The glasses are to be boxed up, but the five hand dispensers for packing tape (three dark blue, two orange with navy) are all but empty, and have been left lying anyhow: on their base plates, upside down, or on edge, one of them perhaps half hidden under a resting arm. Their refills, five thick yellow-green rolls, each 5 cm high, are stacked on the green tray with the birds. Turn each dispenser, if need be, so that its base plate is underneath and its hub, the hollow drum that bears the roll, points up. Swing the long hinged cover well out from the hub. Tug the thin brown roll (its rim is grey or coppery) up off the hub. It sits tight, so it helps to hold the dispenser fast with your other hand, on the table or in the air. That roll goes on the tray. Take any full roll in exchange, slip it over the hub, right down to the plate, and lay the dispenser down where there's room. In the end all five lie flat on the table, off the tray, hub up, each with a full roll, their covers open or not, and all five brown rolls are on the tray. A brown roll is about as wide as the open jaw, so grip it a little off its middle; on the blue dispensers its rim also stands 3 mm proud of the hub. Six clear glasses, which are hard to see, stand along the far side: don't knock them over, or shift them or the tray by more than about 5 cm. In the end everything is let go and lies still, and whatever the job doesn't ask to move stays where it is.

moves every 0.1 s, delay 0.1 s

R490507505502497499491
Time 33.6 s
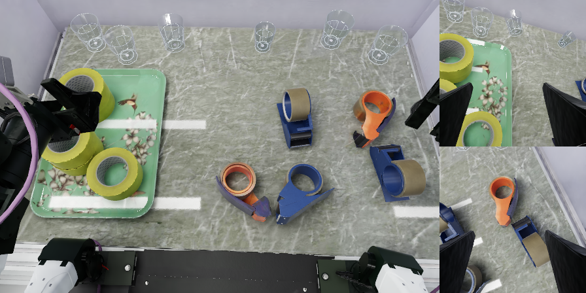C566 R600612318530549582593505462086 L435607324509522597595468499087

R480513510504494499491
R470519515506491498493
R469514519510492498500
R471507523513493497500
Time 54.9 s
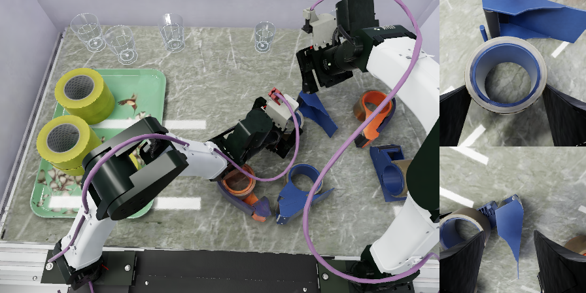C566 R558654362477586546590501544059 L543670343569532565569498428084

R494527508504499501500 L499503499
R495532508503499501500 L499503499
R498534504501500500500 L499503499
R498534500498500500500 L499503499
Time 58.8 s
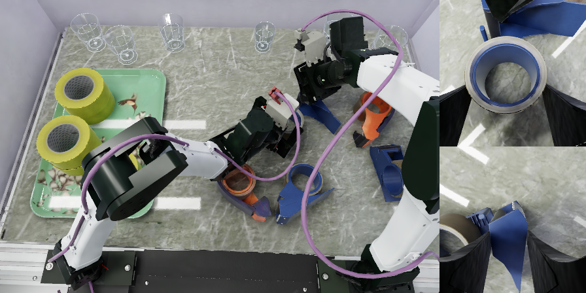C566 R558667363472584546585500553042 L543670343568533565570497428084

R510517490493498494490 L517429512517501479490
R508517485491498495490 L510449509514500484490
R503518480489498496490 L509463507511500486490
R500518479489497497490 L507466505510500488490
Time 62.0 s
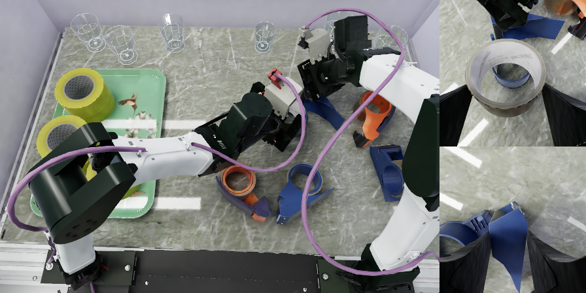C566 R561667367475583549585495552042 L538651339569535564568498427084

R494507484492497501490
R495507485492498500490
R496507486493498500490
R498507488494499500490
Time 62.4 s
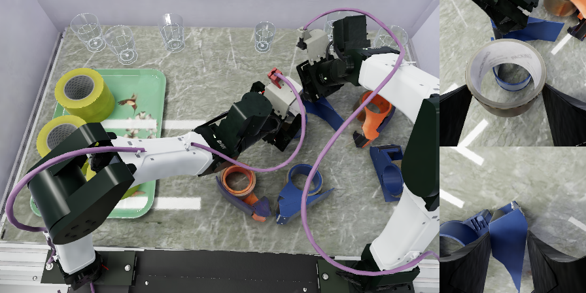C566 R560667365474584547584497554042 L538651339569535564568498427084

R499507489495500500490
R499506491495500500490
R496501493496500502518 L488499498500497499490
R493497495498500504518 L475498494501495499490
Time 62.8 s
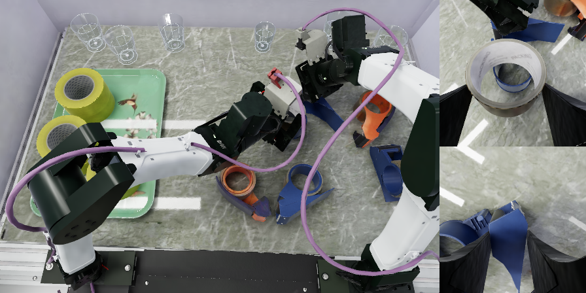C566 R560667365473585546584497554042 L538651339569535564569499427084

R494496496498500504516 L462499498501491499490
R498489507504501503500 L456495505503488498490
R502484513507503502500 L457493515504487497490
R504484516509503502500 L456497518504486497490
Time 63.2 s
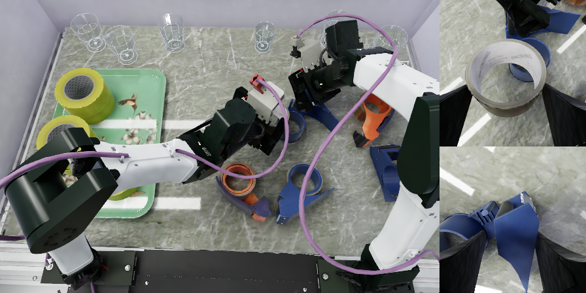C566 R557670359470588537582505557059 L527653338563536569574500433084

R505469517510506501500 L456501518503486498490
R505454517510508501500 L456502517503486498490
R514442512511512501500 L457501516504487498490
R522431509513515501500 L457499517504487497490
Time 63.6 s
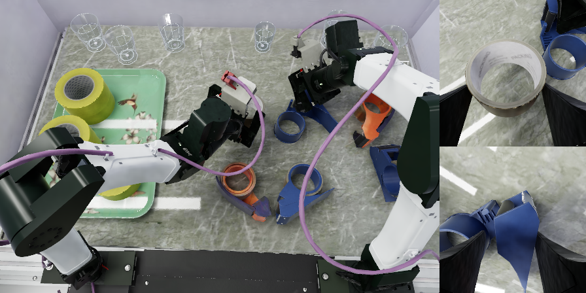C566 R557670359469588535583507555059 L513654344553534578583501444084

R522436510515513500500 L471497512504491497490
R530441506516515499500 L471497512503491498490
R541453500514517498500 L470498512503490498490
R551462492512519498491 L461501514503489498490
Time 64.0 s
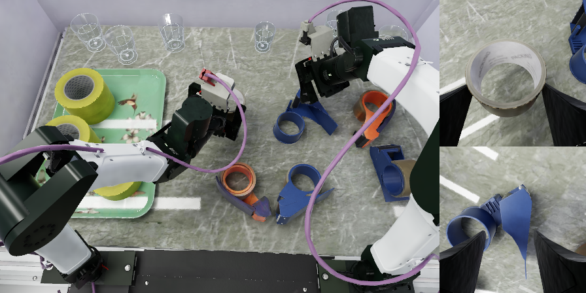C566 R558657357470586542587506549059 L503655349544531584588502453084

R556464489512521498491 L455503516503487498490
R556463490513520498493 L454504516503487498490
R554462490514520497500 L456502515504487498490
R553463490514520497500 L458501515504487498490
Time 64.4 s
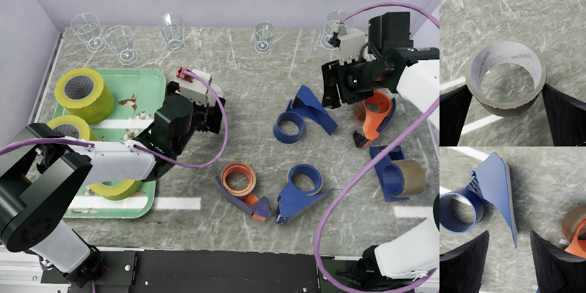C566 R570652350476585548593506536050 L489657354533530590594502465084

R553465489513520497500 L458502516504487498490
R553466489513520497500 L457503516504487499490
R554467487513520497500 L456506515503487499490
R552469486512519496500 L456510514502488500490
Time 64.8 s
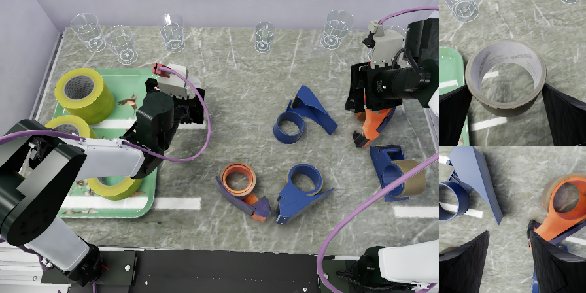C566 R582646344484582555598505521050 L475656359521525595598501478084

R550470485511518496500 L456515514501488500490
R544472488510516496500 L456518514500488501490
R539475490509514496500 L456521513499488501490
R529480494508511496500 L457521512499488501490
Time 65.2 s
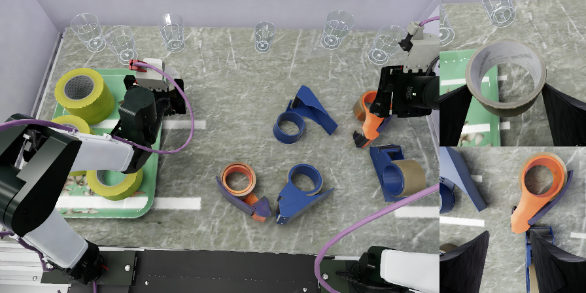C566 R593641338492579560600504508050 L461656365508521597600500492084

R520484498508508496500 L457520512500488501490
R515486501507506496500 L460522512500488501490
R514486503507505496500 L464522511500490501490
R514484504508505496500 L472519510500491500490
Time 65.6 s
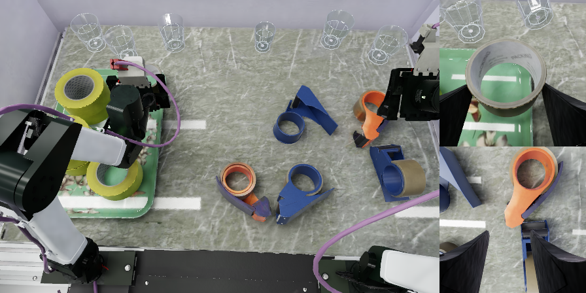C566 R595640336494579560600505504050 L448660369495520598600501505084

R514484505508505496500 L481518509500493500490
R514485505508505496500 L488518508501494500490
R511488506507504496500 L493518507501495500490
R508493506505502497500 L495516508501496500490
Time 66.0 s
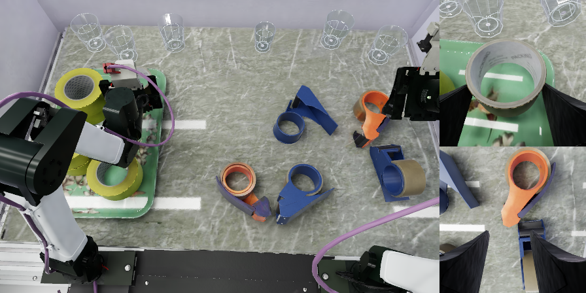C566 R597638336497577564600503502050 L441665370488521597599501512084

R504499505502501498500 L496510508502497499490
R502501503 L498507508502497499490
R501502501 L499508508502498499490
R500503500 L500511507
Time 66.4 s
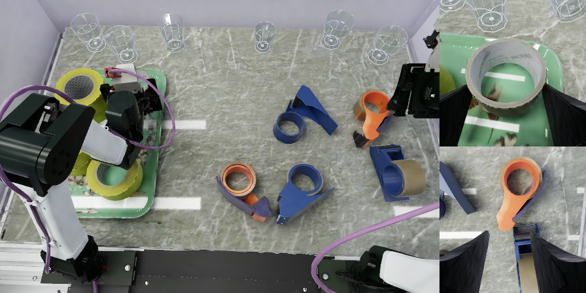C566 R599636337500575567600501500050 L440668371485520597599502515084

R499503500 L501514507
R499503499 L501512506
R499503499 L501509506
R499503499 L502505506
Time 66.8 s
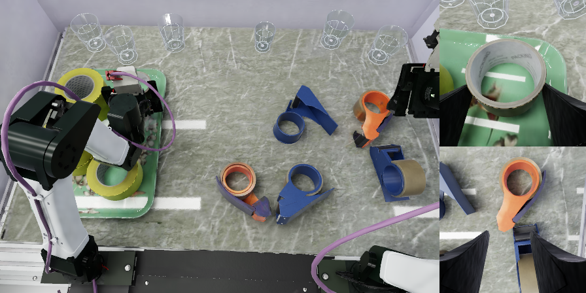C566 R599636337500575567600500500050 L440670371484520597599501516084

R499503500 L501505506
R499502500 L501506506
R499502500 L501507506
L501507505
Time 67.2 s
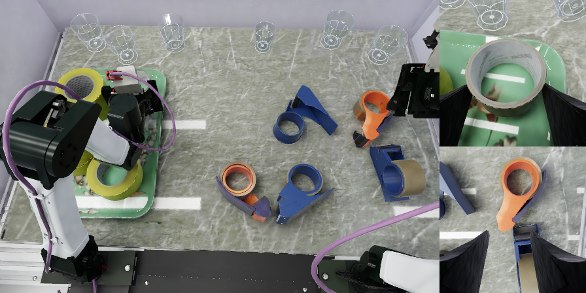C566 R599636337500575566600501500050 L440670371484519597599501516084

L501505502
L500504500
L500504499
L500504498
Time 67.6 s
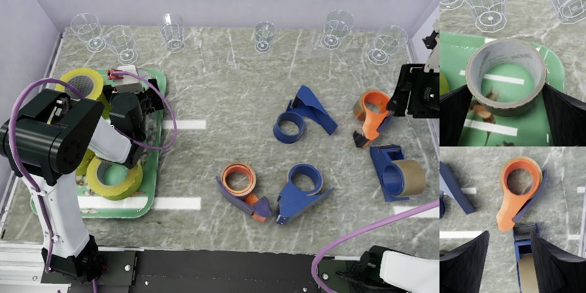C566 R599637337499575566600501500050 L440670373484518597599500516084

L500504498
L500504498
L500504499
L500504499
L500504499
L500504499
L500504499
L500504499
L500504498
L500503498
L500503498
L500503498
L500503498
L500503498
L500503498
L500503499499500500514
L500503498
L500503498
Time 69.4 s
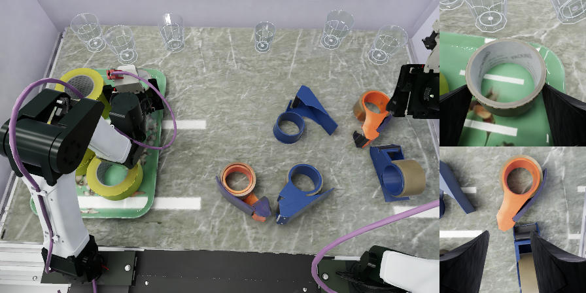C566 R599637337499575566600501500050 L440671373484519597599500516085

hold
L501492502503500499500
L501493502
L503485492501500499500
L505477483499500499500
L506472471495499498500
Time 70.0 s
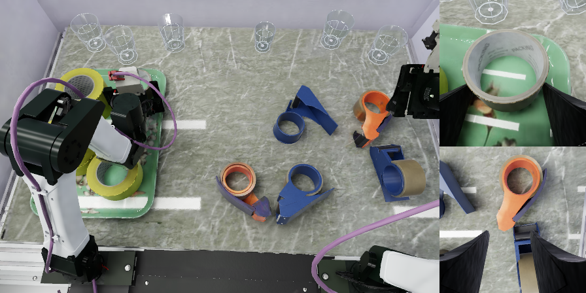C566 R599637337499575566600501500050 L440673371483522596599502517086

L507466466493498496500
L507469463492498495500
L505480459488497496500
L502493453484496496468
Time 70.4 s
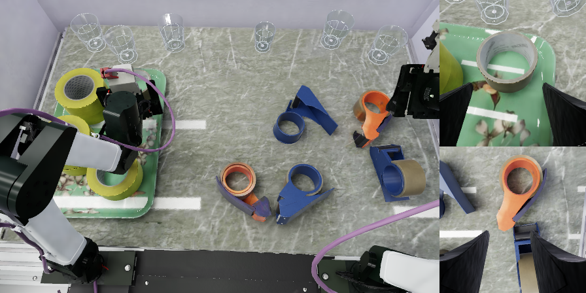C566 R599637337499575566600501500050 L442662362484527595599500517086

L501500451482496497468
L500501449482496497476
L499501448482496497500
L498502447481496497500
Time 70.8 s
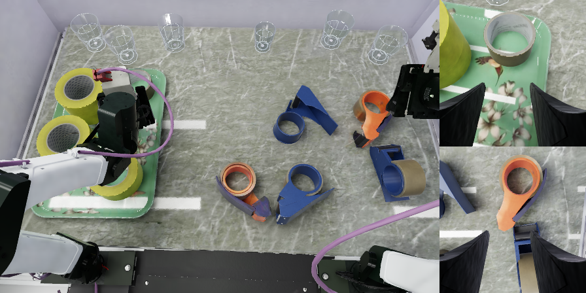C566 R599637337499575566600501500050 L443657351483539591598499519055

L498502446481496497500
L498502446481496498500
L498500447481496498500
L499496450483496498500
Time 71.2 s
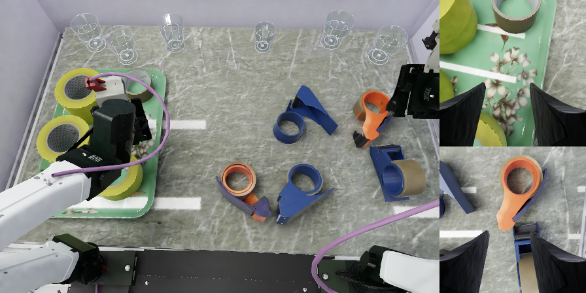C566 R599637337499575566600501500050 L443656336483553583598499520054

L499491457485495498500
L499490466489495498500
L498492471491495498500
L497493475492496499500
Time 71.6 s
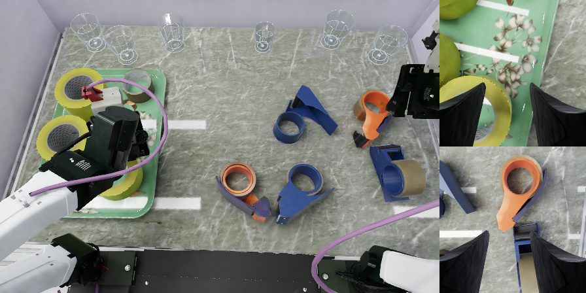C566 R599637337499575566600501500050 L444655324483565575598500522054

L497492479494496499500
L499489485496497499500
L500489488498497498500
L500489493
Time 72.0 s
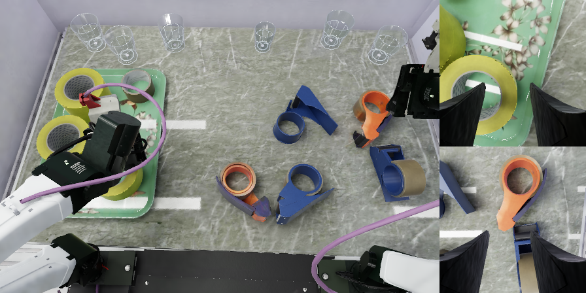C566 R599637337499575566600501500050 L443656318482571568597502524054

L500491495
L501493497501498498500
L502495497500499498500
L502497497
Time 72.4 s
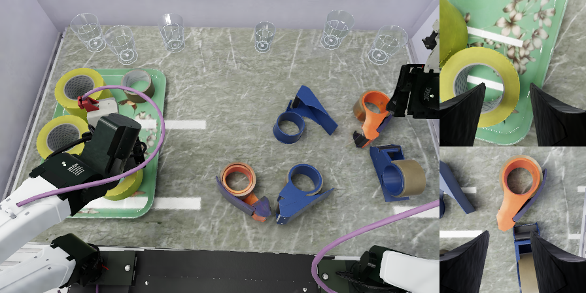C566 R599637337499575566600501500050 L443656316481572567597502525054

L502496498
L502496499
L502495499
L502495499
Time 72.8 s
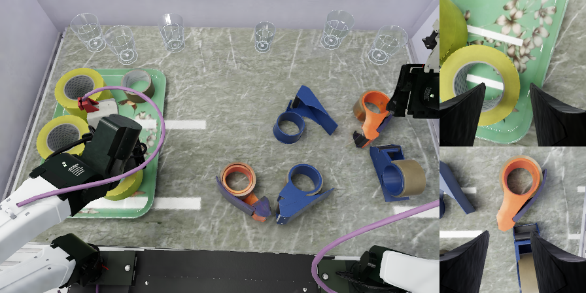C566 R599637337499575566600501500050 L443656315481573566597502525054

L501495499
L501495499
L501495500
L501496501
L501497501
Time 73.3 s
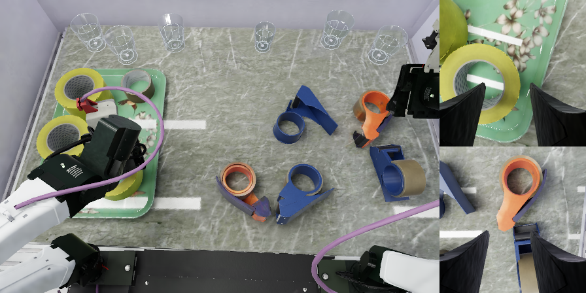C566 R599637337499575566600501500050 L443656315481573566597502525054

L501497501
L502498502
L502497502
L501498502
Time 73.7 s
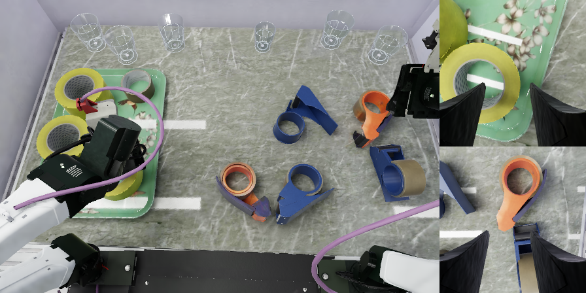C566 R599637337499575566600501500050 L443656314481573566597502525054

hold
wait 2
L503507505502499499500
L506515509505499498500
L506524508504499498500
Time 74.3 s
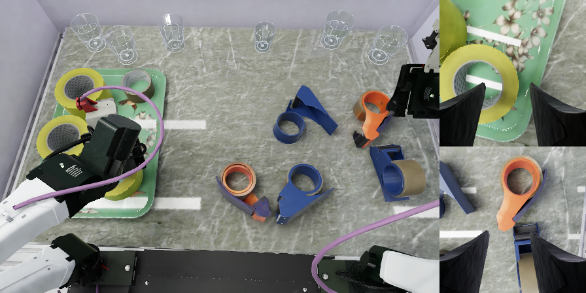C566 R599637337499575566600501500050 L444655315482572567597500525054

L503535503
L496538496498499502500
L493536492496499503500
L494525494497499503500
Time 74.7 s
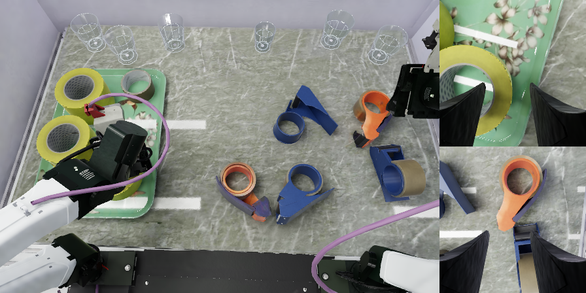C566 R599637337499575566600501500050 L445662316483572568597499525054

L495518495
L496513496
L495511496
L494512494
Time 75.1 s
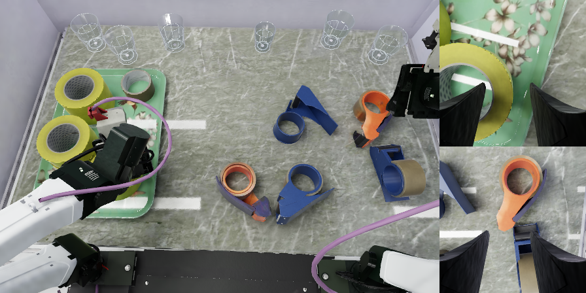C566 R599637337499575566600501500050 L445665316483572567597499525054

L494512494
L494511494498500502460
L496506497499500502460
L498502500501500501467
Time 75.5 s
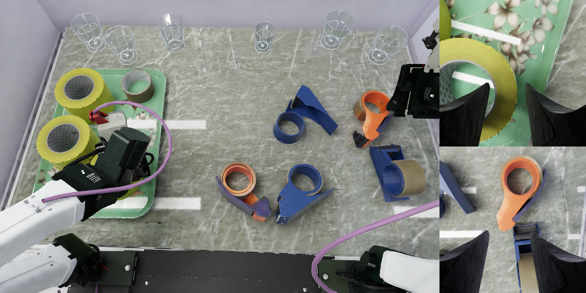C566 R599637337499575566600501500050 L444667315482573566597501525036

L499500500501500501484
L499500500501500501484
L498500500501500501484
L501491499
